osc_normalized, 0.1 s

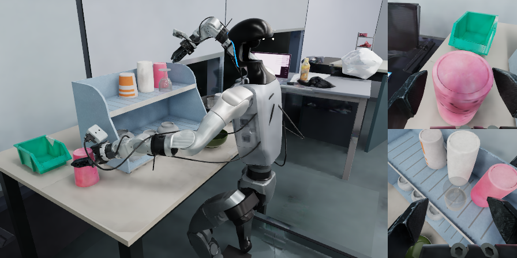R 401 -94 344, 59 49 -65, 64 -77 0, 76. L 410 411 91, 90 31 -30, 32 -95 1, 83. Camera -343 922 528, 49 -78 -37, -85 -53 0

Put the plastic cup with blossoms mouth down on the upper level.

[0.000, 0.000, 0.000, 0.000, 0.000, 0.000, -0.82, 0.001, 0.002, -0.010, 0.000, 0.000, 0.000, -0.91]
